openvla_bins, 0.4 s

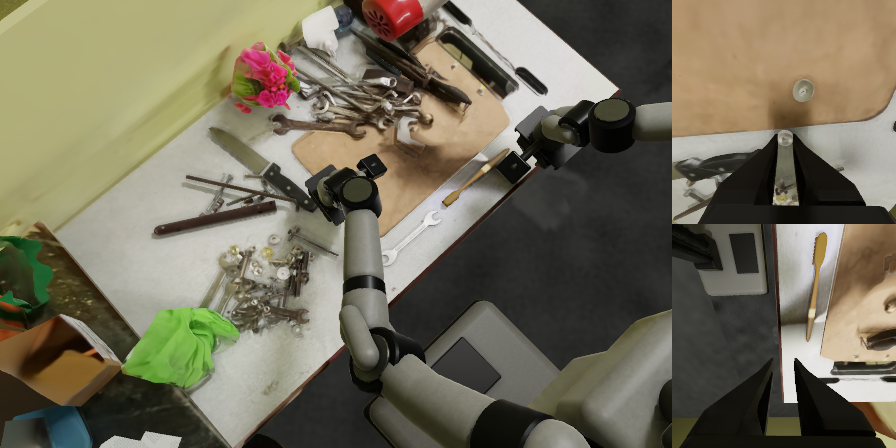R 364 -125 1197, 0 27 96, -66 -72 21, 24. L -4 -31 1284, 0 28 96, 59 78 -22, 18. Camera 1238, 0 -28 -96

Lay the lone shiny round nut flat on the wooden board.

128 128 128 128 128 128 71 128 125 118 128 128 128 38
